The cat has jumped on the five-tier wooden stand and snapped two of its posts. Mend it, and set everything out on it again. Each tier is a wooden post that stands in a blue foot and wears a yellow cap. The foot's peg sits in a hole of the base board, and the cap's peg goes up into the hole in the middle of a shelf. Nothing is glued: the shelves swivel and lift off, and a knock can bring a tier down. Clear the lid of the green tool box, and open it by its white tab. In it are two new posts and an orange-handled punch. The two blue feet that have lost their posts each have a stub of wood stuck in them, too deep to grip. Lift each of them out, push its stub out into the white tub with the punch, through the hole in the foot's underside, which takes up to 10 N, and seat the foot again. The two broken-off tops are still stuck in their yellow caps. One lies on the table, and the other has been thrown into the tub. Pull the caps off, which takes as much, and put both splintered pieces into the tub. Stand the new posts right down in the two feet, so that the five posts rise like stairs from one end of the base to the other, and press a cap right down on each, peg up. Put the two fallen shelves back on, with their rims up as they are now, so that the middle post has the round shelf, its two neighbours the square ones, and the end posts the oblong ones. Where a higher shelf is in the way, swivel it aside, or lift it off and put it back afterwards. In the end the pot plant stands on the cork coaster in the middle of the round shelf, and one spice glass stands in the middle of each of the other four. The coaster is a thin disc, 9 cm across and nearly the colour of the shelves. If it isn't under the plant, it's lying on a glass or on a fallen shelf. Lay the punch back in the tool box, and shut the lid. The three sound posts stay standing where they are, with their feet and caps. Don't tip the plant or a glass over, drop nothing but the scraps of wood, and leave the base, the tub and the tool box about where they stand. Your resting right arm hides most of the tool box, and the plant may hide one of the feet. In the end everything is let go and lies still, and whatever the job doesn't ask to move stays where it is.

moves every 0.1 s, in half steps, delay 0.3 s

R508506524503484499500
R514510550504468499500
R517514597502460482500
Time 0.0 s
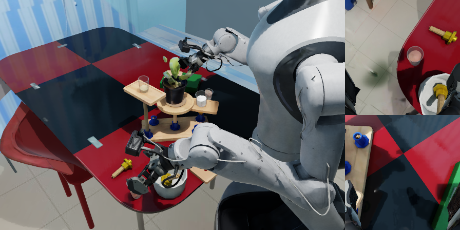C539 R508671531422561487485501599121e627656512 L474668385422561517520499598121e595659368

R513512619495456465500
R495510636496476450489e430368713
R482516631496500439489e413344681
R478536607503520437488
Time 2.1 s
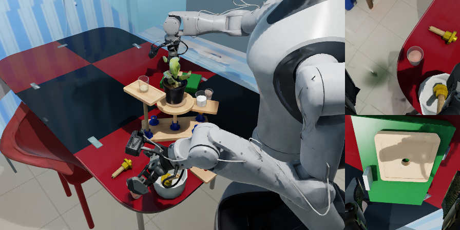C539 R502696582501600501518498598107e577624560 L474668385422561517520499598121e595659368

R503532497e494494500
R503526497e494490504
R504510506
R501502504
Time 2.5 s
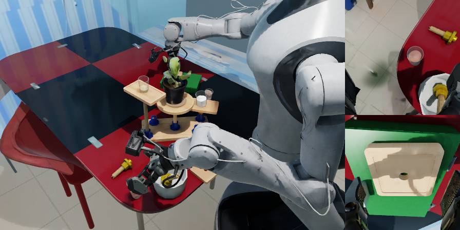C539 R503704582501600501520499598103e577626559 L474668385422561517520499598121e595659368

R500500500500500500468
R500500500500500500468
R500500500500500500478
R501500498500500500484
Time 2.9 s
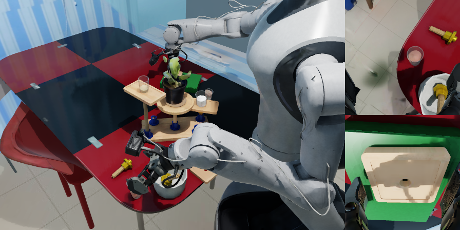C539 R503707582502600502520498598097e576624560 L474668385422561517520499598121e595659368

R501500498500500500483
R500500500500500500483
R500482500
R500464500
R499448502500492500490
R497442501499486502490
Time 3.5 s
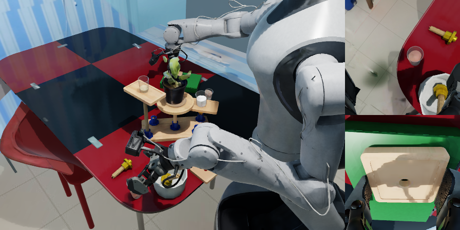C539 R503706582502600501521498598087e576624560 L474668385422561517520499598121e595659368

R533454480499470502490
R570468457501458503490e582426544
R596468443503466499490e590398544
R603458436504476495490
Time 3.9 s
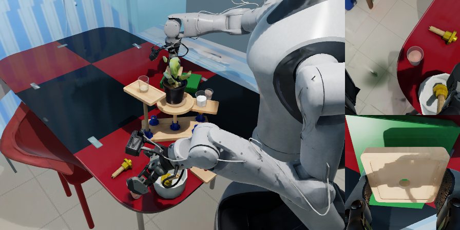C539 R504698580502600500513499599087e580619563 L474668385422561517520499598121e595659368

R597454428506490496490
R595460421
R600478421503506497490
R604492422503514497490
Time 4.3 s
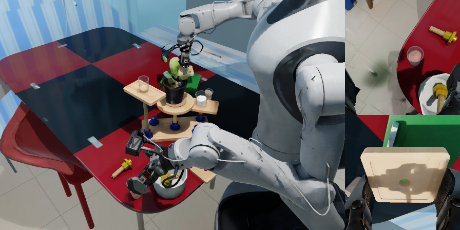C539 R519690567500600500494500600087e594602569 L474668385422561517520499598121e595659368

R602508426501518496490
R593518427501520498490
R573518443501516498490
R554516453499512497490
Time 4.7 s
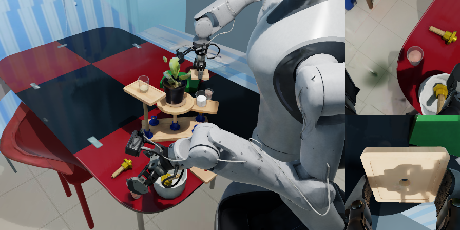C539 R538687550500600501502499600087e602582569 L474668385422561517520499598121e595659368

R525508477501508498490
R510502491
hold
hold
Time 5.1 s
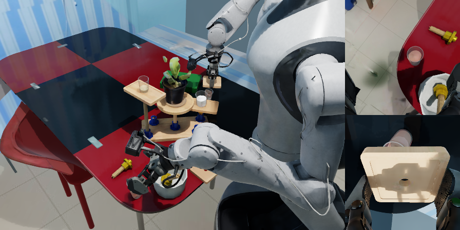C539 R550690540501600502513498599087e604576568 L474668385422561517520499598121e595659368

hold
R491512497
R485524495
R485534495
R489536496
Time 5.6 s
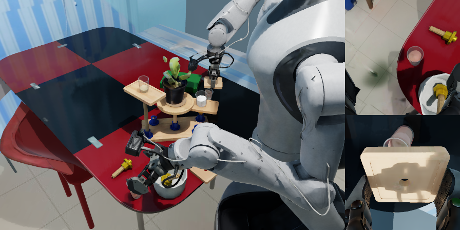C539 R551690540502600502514498599087e604577568 L474668385422561517520499598121e595659368

R494530498
R498524499
R501518503
R501514503
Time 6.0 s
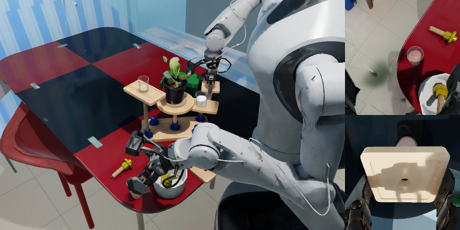C539 R548696539502600502514498599087e602583569 L474668385422561517520499598121e595659368

R501508503
R502504501
R501502503500498500514
R501502503500498500513
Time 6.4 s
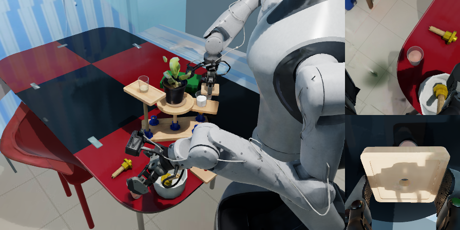C539 R548699539502600502514498599087e601586570 L474668385422561517520499598121e595659368

R501502503500500500511
hold
hold
hold
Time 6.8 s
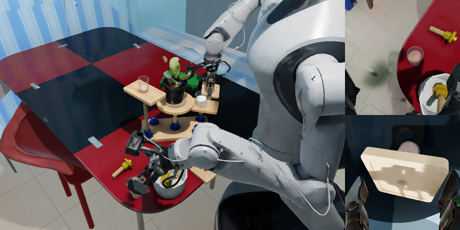C539 R548699538502600501513499599098e601586570 L474668385422561517520499598121e595659368

hold
hold
hold
hold
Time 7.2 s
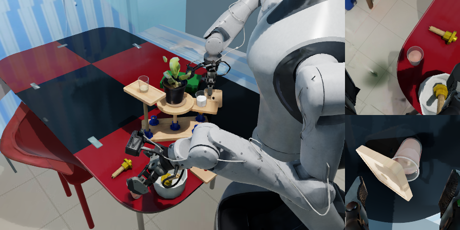C539 R548700539502600501513498599099e601586570 L474668385422561517520499598121e595659368

hold
R500468500501500503500
R500438500500500506500
R481440517503502533500
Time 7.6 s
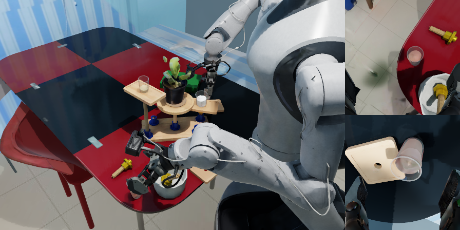C539 R548700539502600501513498599099e601585570 L474668385422561517520499598121e595659368

R466456537505504557500
R469474553506508561461
R462484561507512564461
R450500559509514565460
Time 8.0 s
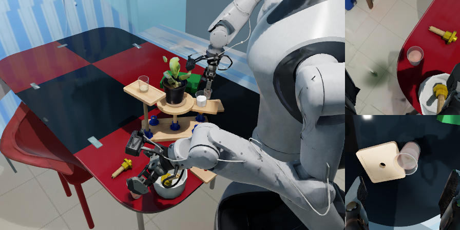C539 R544691540484599502514501599099e605575567 L474668385422561517520499598121e595659368

R445510555510514563463
R429524545513512560474
R420532542516510557487
R425534527515506543500
